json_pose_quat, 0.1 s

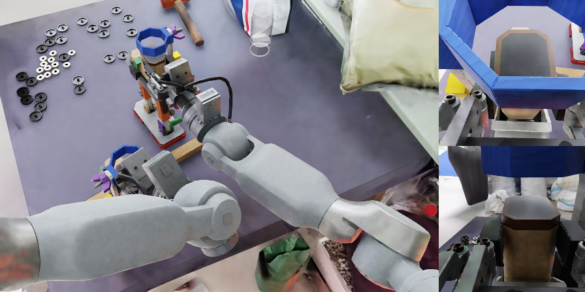R 845 -117 265, 98 18 2, 18 -98 -5, 42. L 572 28 250, 73 24 -64, 30 -95 -1, 42. Camera 107 52 1030, 50 -23 -84, -42 -91 0
{"right": {"position": [0.845, -0.117, 0.265], "rotation": [0.083, -0.700, -0.045, -0.708], "gripper": 0.042}, "left": {"position": [0.572, 0.028, 0.250], "rotation": [0.070, -0.896, -0.136, -0.418], "gripper": 0.042}}

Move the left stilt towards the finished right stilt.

{"right": {"position": [0.854, -0.113, 0.261], "rotation": [0.085, -0.705, -0.047, -0.703], "gripper": 0.020}, "left": {"position": [0.566, 0.025, 0.265], "rotation": [0.071, -0.896, -0.135, -0.416], "gripper": 0.019}}
